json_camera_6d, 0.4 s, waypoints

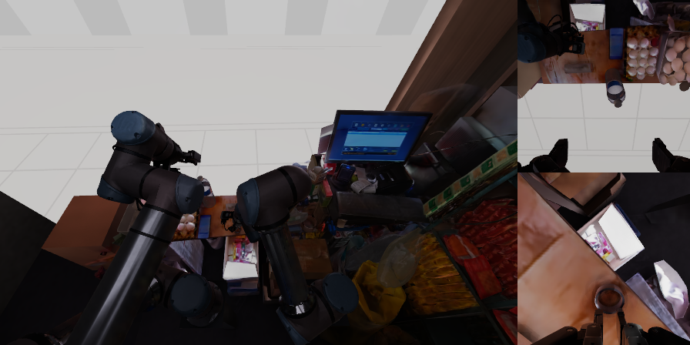R -128 309 1178, -21 51 84, -61 60 -51, 17. L -271 -36 733, 0 19 98, -100 2 -1, 87. Camera 1161, 1 -64 -77
{"right": {"position": [-0.128, 0.309, 1.178], "rotation": [0.764, 0.617, -0.186, -0.611, 0.602, -0.514], "gripper": 0.017}, "left": {"position": [-0.271, -0.036, 0.733], "rotation": [0.018, 0.982, -0.190, -1.000, 0.017, -0.005], "gripper": 0.087}}

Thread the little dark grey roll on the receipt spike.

{"right": {"position": [-0.127, 0.319, 1.187], "rotation": [0.765, 0.617, -0.182, -0.610, 0.605, -0.512], "gripper": 0.055}, "left": {"position": [-0.271, -0.036, 0.733], "rotation": [0.018, 0.982, -0.190, -1.000, 0.017, -0.005], "gripper": 0.087}}
